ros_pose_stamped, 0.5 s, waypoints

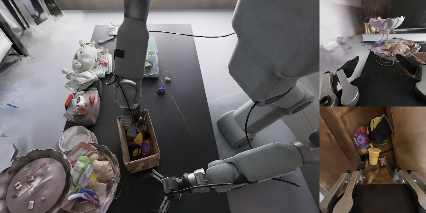R 465 -85 80, 0 0 -100, 91 -40 0, 51. L 535 208 180, 95 -15 -26, -14 -99 3, 100. Camera 502 323 894, -20 -52 -83, -94 35 0
right_pose: {position: {x: 0.4647, y: -0.0854, z: 0.0798}, orientation: {x: -0.838, y: -0.546, z: 0.001, w: 0.001}}
right_gripper: {position: 0.0514}
left_pose: {position: {x: 0.5349, y: 0.2078, z: 0.1804}, orientation: {x: 0.792, y: -0.048, z: 0.606, w: 0.055}}
left_gripper: {position: 0.1003}

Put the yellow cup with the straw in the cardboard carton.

right_pose: {position: {x: 0.4591, y: -0.0854, z: 0.1917}, orientation: {x: -0.838, y: -0.545, z: -0.019, w: 0.008}}
right_gripper: {position: 0.0696}
left_gripper: {position: 0.1004}
